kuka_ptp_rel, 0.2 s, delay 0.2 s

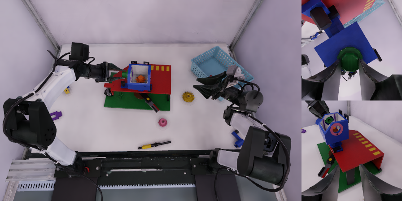R joints -17 76 25 78 -75 26, 299 -224 251, 50 85 13, 86 -51 1, 33. L joints -8 98 76 -35 44 -94, 375 107 213, 29 -75 -59, 86 -7 51, 26. Camera -89 -10 837, 47 -2 -88, -2 -100 1

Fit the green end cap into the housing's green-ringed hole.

R: GRIP(32.5)
L: PTP_REL {A1 -0.13, A2 -2.23, A3 -4.31, A4 7.25, A5 -0.57, A6 0.99}
L: GRIP(0.0)
